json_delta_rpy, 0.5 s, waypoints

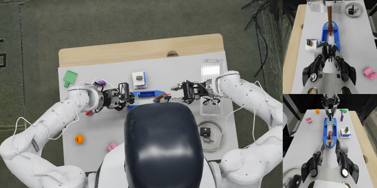R 322 -129 151, -2 93 -37, 100 2 0, 36. L 319 53 131, 1 -83 -55, -100 -2 0, 11. Camera 93 29 1625, 16 -1 -99, -9 -100 0

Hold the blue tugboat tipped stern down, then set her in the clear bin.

{"right": {"position": {"x": -1.1, "y": 17.7, "z": -40.1}, "rotation": {"roll": -0.2, "pitch": 0.2, "yaw": -0.1}}, "left": {"position": {"x": -0.7, "y": 8.7, "z": -15.1}, "rotation": {"roll": -4.6, "pitch": 0.0, "yaw": 0.1}, "grip": 0.00}}
